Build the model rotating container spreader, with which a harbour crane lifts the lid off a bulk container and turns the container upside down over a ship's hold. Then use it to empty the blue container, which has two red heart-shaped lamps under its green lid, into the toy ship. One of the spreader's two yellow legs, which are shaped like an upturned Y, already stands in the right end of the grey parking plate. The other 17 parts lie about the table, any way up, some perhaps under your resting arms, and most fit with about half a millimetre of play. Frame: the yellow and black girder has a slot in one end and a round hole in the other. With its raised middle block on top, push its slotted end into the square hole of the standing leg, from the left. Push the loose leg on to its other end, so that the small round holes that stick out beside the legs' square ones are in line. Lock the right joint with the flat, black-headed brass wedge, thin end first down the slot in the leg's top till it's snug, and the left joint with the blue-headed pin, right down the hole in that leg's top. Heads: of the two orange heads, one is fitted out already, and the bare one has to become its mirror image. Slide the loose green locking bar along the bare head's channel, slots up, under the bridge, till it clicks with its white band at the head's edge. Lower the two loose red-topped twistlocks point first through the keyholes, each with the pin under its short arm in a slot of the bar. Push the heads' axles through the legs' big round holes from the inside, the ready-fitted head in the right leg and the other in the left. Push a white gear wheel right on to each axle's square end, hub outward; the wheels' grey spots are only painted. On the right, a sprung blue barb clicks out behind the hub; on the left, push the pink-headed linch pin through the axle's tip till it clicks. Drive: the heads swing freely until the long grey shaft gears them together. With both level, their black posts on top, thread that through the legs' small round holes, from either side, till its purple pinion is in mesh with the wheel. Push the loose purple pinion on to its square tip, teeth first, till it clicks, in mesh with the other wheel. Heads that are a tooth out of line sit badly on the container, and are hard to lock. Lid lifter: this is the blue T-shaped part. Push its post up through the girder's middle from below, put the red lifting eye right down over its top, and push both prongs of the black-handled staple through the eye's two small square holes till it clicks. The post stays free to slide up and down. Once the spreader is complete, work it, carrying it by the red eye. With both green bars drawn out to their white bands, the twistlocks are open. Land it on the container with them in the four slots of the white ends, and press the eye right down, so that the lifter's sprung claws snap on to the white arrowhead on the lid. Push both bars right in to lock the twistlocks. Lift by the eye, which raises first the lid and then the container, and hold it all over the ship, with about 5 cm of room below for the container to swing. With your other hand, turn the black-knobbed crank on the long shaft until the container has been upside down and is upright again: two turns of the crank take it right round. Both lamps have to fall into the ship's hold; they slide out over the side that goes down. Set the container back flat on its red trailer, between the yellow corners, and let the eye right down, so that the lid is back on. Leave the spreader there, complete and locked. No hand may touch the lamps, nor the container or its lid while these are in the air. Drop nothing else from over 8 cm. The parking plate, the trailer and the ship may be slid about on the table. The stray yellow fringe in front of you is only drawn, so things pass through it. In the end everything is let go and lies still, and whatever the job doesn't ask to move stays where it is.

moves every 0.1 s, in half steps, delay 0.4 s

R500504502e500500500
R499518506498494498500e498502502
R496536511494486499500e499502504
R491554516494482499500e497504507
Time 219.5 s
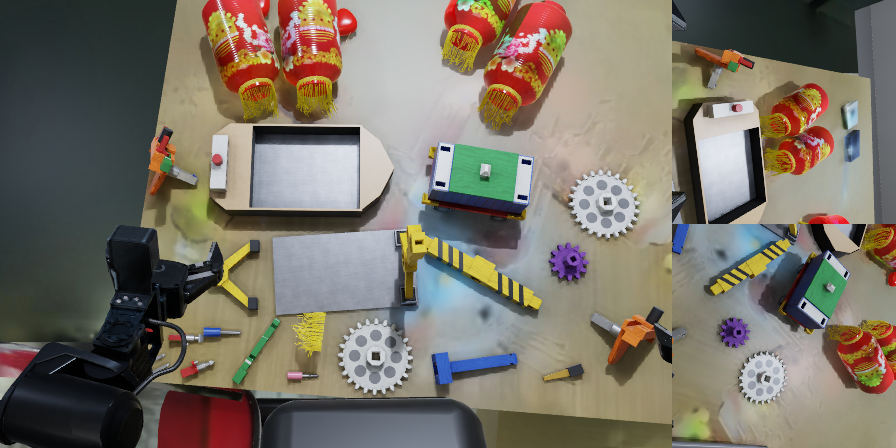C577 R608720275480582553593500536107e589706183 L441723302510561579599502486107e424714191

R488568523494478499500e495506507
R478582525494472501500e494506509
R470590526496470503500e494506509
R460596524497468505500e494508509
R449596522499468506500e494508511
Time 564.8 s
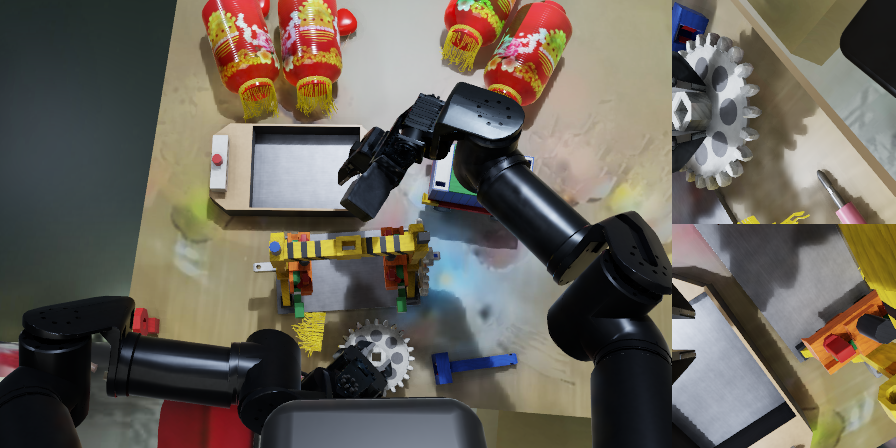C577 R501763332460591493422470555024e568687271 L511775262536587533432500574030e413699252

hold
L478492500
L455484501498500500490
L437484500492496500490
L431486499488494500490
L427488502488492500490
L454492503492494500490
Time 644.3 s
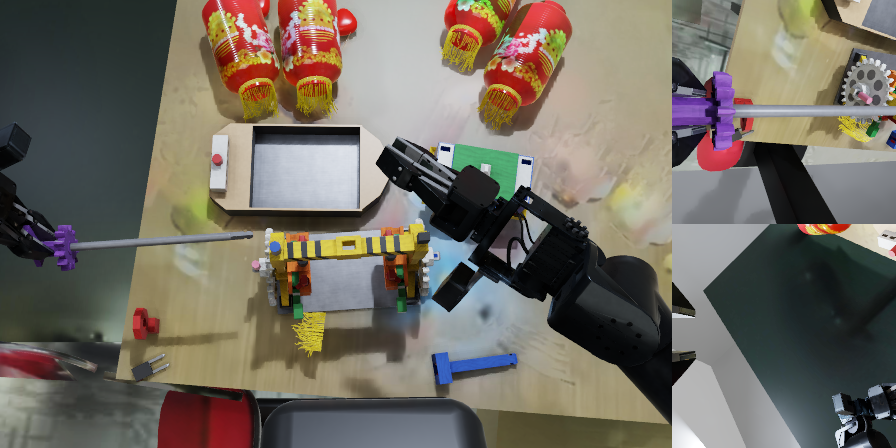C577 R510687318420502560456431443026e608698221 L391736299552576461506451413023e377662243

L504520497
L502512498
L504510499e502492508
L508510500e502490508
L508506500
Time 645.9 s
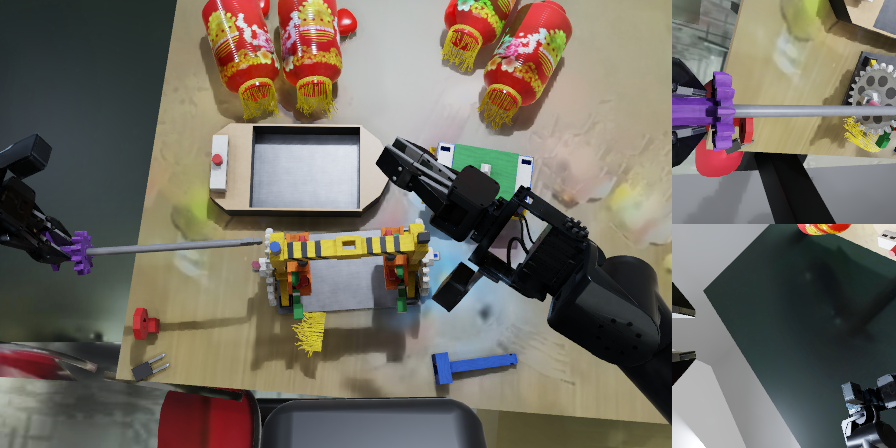C577 R510687318420502560456431443026e608698221 L393746299551576460506451413023e379664246

L508502498
L510500498
L510500500
L506500501
L506500501
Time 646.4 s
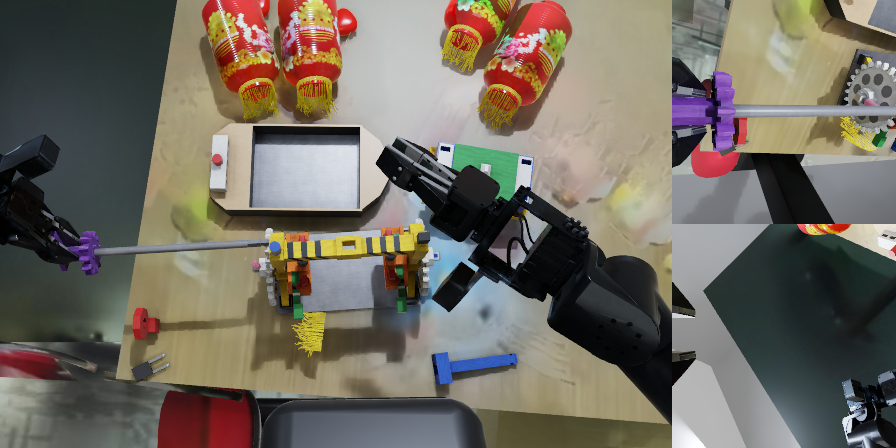C577 R510687318420502560456431443026e608698221 L396747300552575460505450413023e380665247

L506500501
L504500499
Le498490502
Le498490502
hold
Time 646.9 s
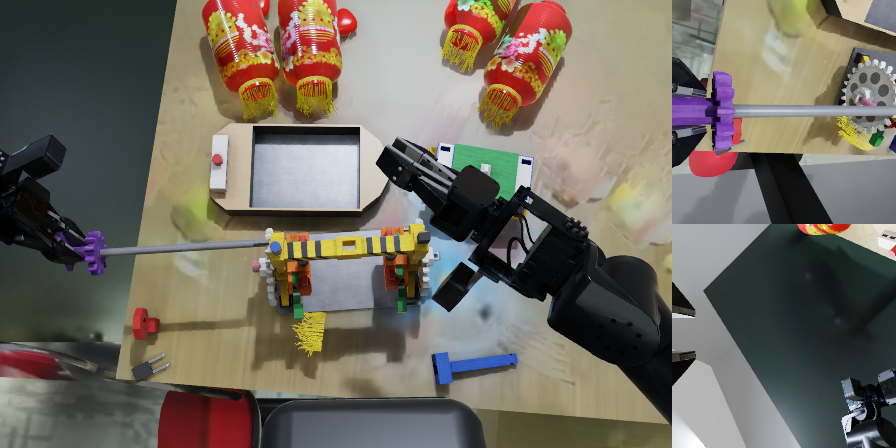C577 R510687318420502560456431443026e608698221 L398747300553575459504450414023e380665247

hold
hold
hold
L502500502
L506498501502500502490
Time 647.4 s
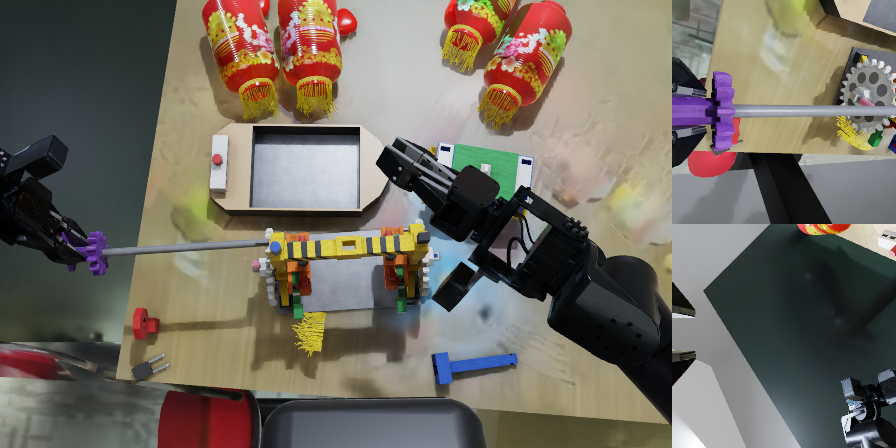C577 R510687318420502560456431443026e608698221 L399747300553575460505450414023e380664247

L527498503
L545498503
L556500503
L556498503
L556498503
L556498503
L558500503
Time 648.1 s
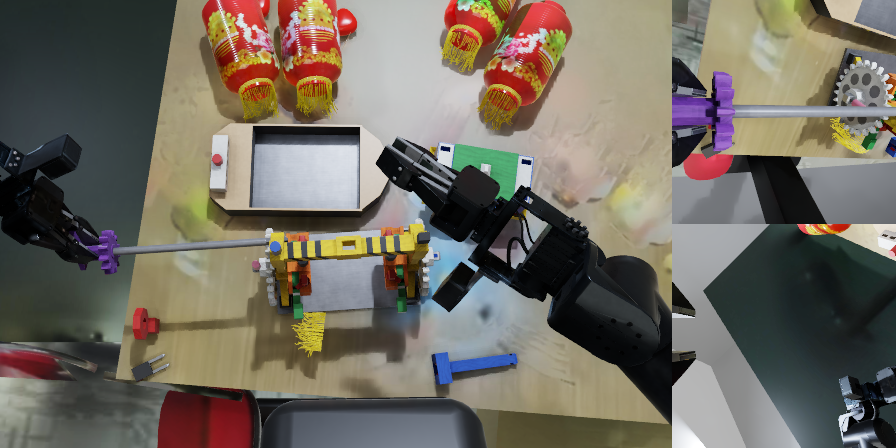C577 R510687318420502560456431443026e608698221 L404747300552576461505451413023e379663247

L558500505
L558498505
L556498505
L558498505
L558496505
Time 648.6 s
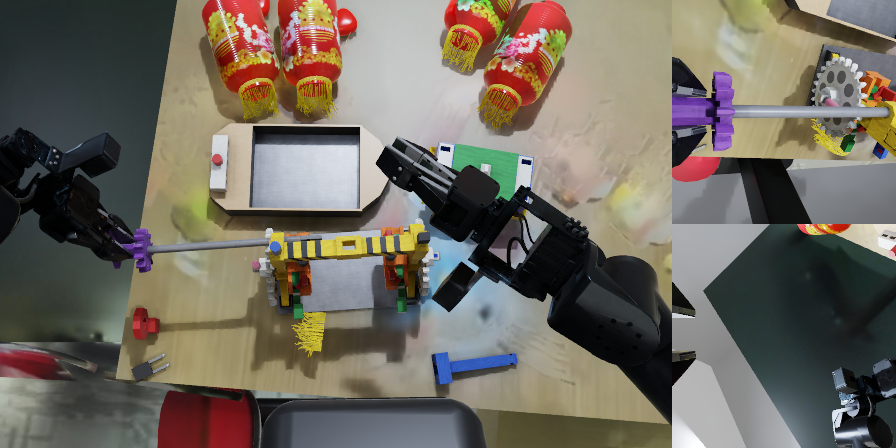C577 R510687318420502560456431443026e608698221 L417747301552576461506451413023e380663248

L558496505
L558496505
L554498504
L545498503
L537498503
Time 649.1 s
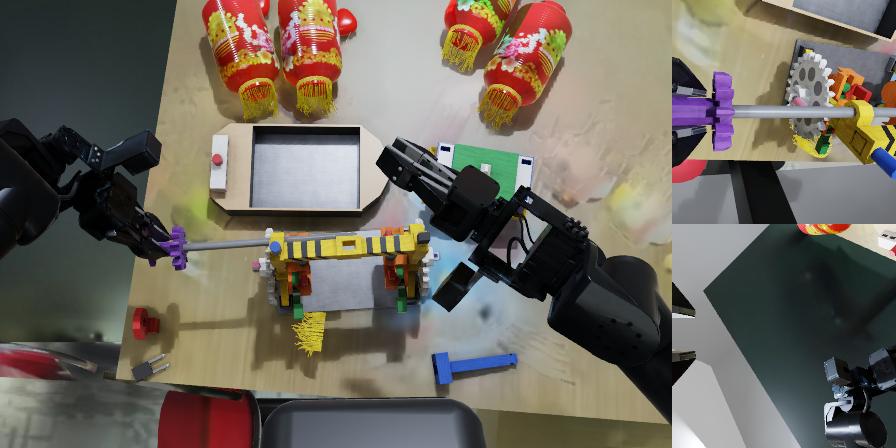C577 R510687318420502560456431443026e608698221 L430747301552576460506451413023e382664252

L523496504
L519496502
L521498502
L523498502
L519498502
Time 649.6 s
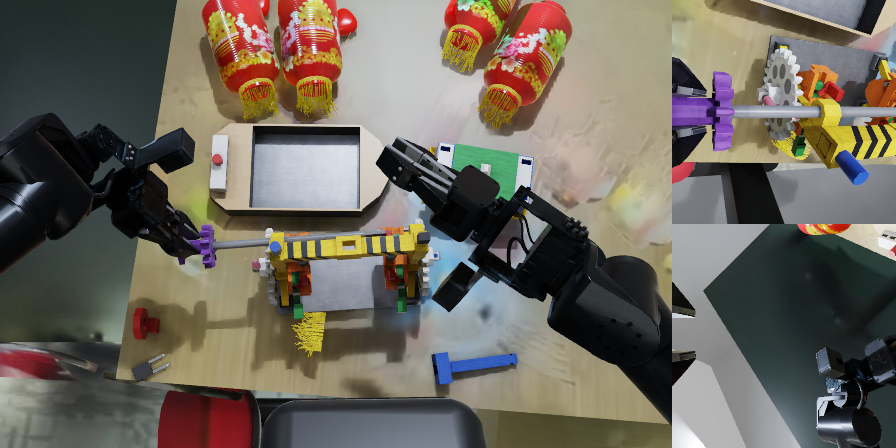C577 R510687318420502560456431443026e608698221 L441747302552576460505451413023e385665255

L517498503
L517498503
L515496501e506512501
L515496501e504512501
L513498502
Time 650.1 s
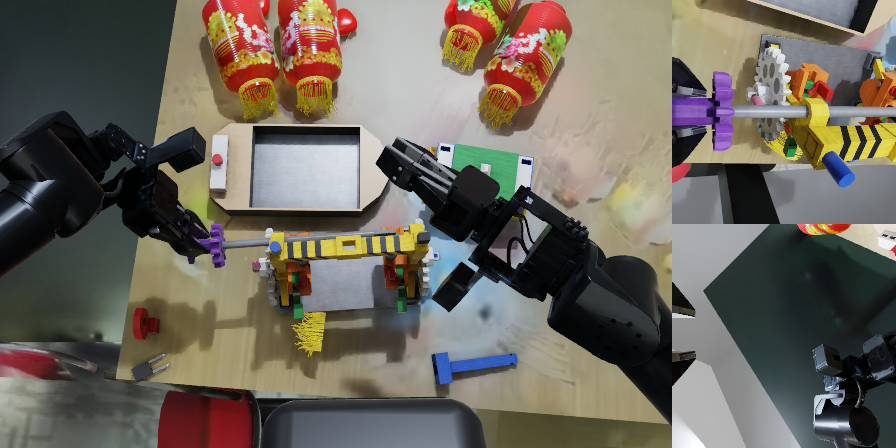C577 R510687318420502560456431443026e608698221 L444747302552576460505451413023e386666256

L508500500
hold
hold
hold
L504500499496500499490
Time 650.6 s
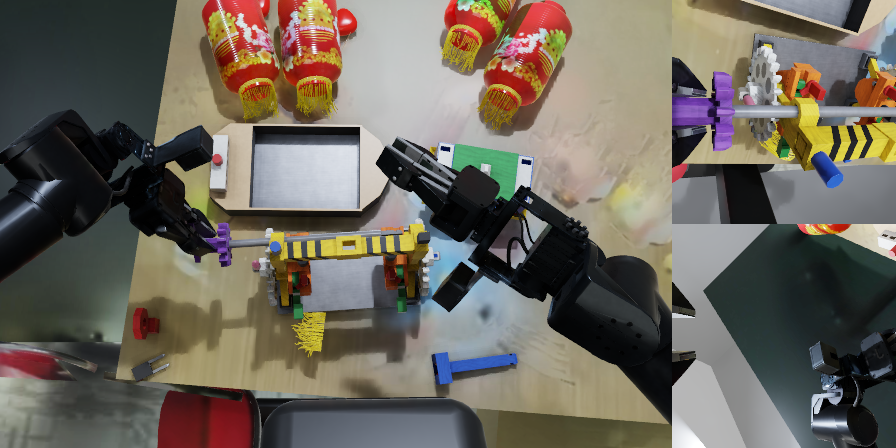C577 R510687318420502560456431443026e608698221 L447747303552576460505451413023e387667256

hold
L502500500494500499490
L502500500494500501490
L504500499494500501490
L502500500494500501490
L516500501
L531500502
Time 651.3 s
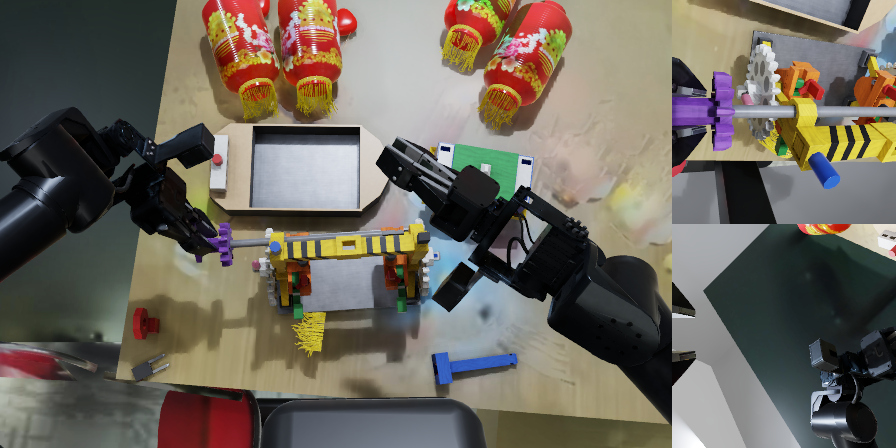C577 R510687318420502560456431443026e608698221 L447747303552574458505448414023e388668258

L525500501
L521498502
L525500501
L531500502
L518500501
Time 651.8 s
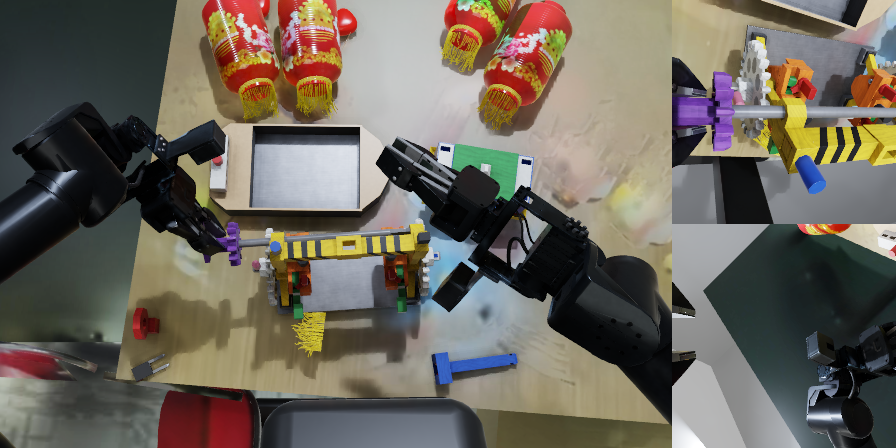C577 R510687318420502560456431443026e608698221 L450747303552573456506446416023e391668260

L514500499
L514500499
L516500501
L516500501
L514500499
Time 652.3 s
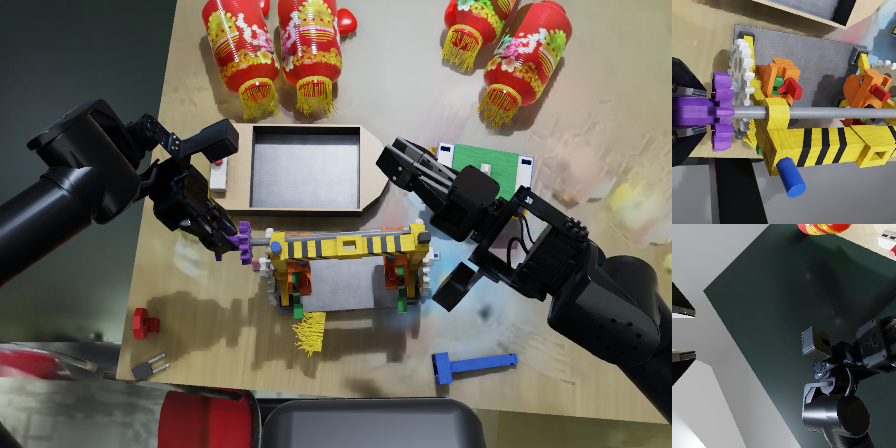C577 R510687318420502560456431443026e608698221 L454747303552573456506446416023e392669261

L514500499
L510500500
L508500500
hold
hold
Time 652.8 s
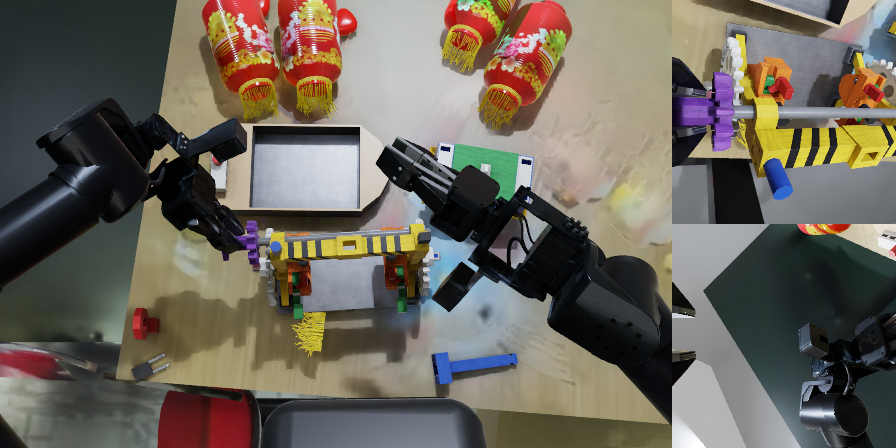C577 R510687318420502560456431443026e608698221 L457747304552573456506446416023e394669262

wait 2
L504500499498500500490
L504500499496500499490
L504500499
L508500500
L512500500
L514500499
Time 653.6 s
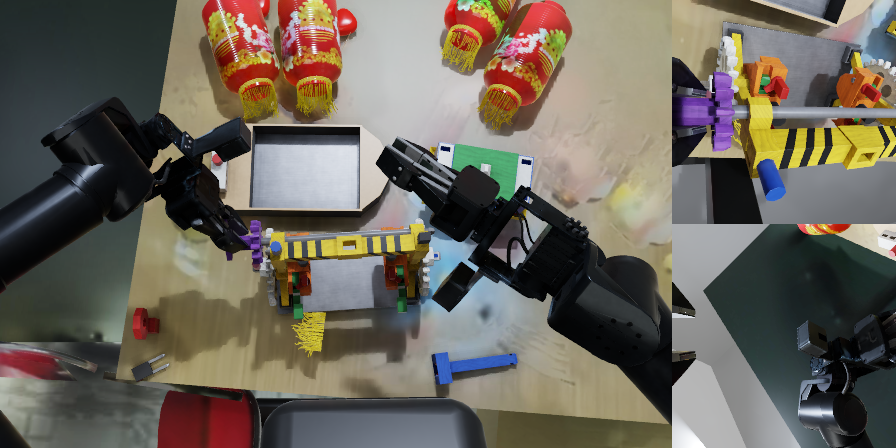C577 R510687318420502560456431443026e608698221 L459747304552573455506445417023e395670263

L512500500498500502490
L510500500
L506500501
L504500499
L506500501
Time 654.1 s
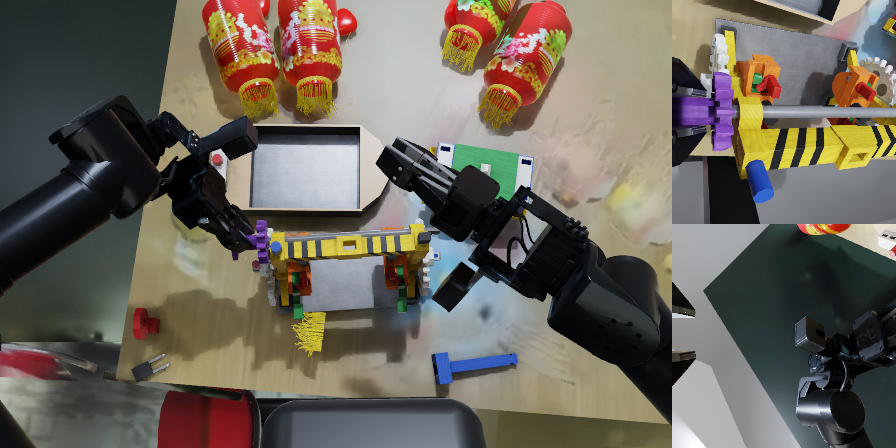C577 R510687318420502560456431443026e608698221 L461747304552572455505444417023e396670264

L506500501
L504500501
hold
hold
hold
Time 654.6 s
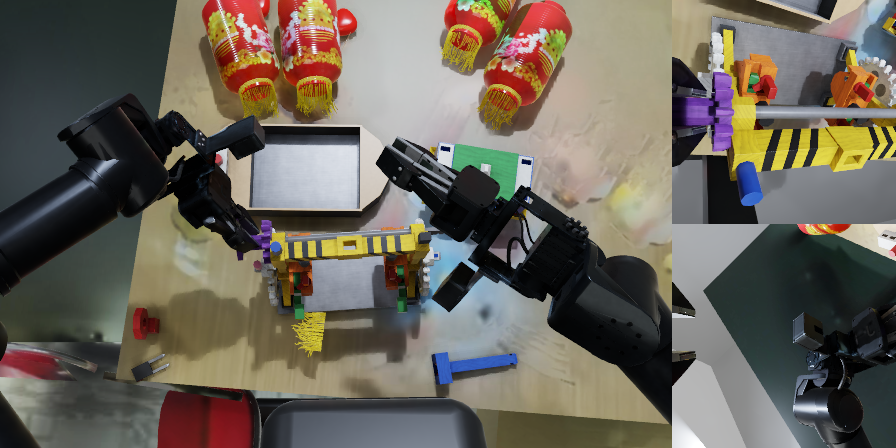C577 R510687318420502560456431443026e608698221 L463747304551572454506444418023e397670265

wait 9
R513518506499504496500e503498493
R551566521497514486500e512492475
R602632533493524473500e524482455
R654690525490530457500e535470436
R693726499487530445500e541458427
R721738461485522436500e542446425
R637650461488510460500e526464454
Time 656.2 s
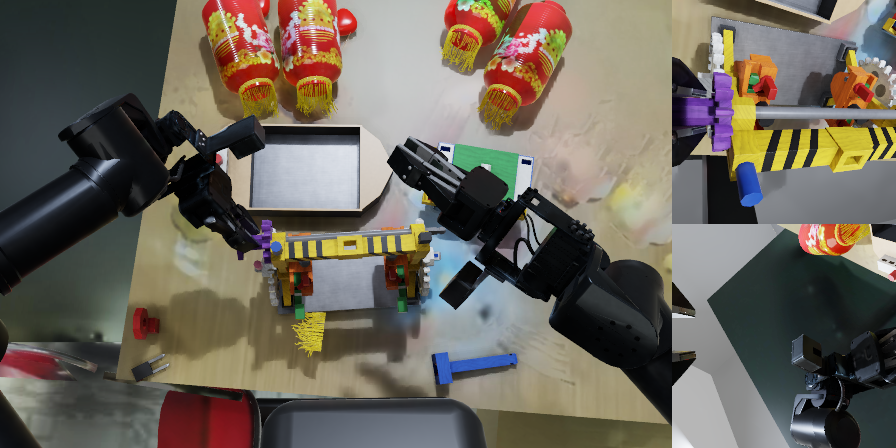C577 R517695321424508565447434447026e610696217 L463747304551572454506443418023e398670265

R641636440487506456500e525458461
R679648414489498441500e531442459
R707668380479492433500e535432459
R674628379479486443500e527440472
R631586399483486456500e521452482
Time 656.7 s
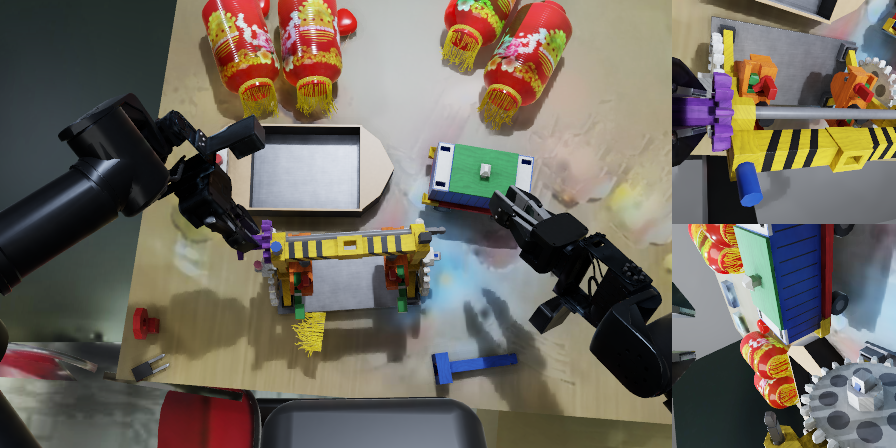C577 R556738320446539575417458463026e617688204 L463747304551572454506443418023e398670265

R579550434489490474500e513470491
R531522470494496491500e506488497
R507504493
hold
hold
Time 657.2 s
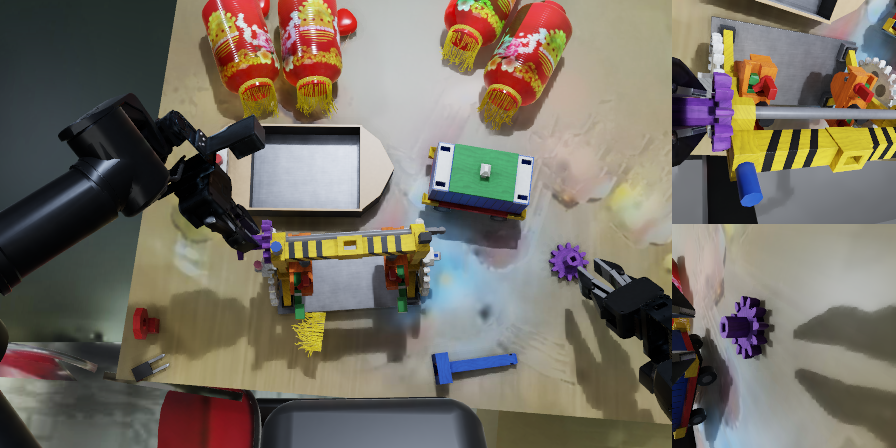C577 R597768297467568566410498457026e624674197 L463747304551572454506443418023e398670265

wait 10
R496508509500500500516
R491516516500498500516
R488520523500500500511
R493512518
R493510518
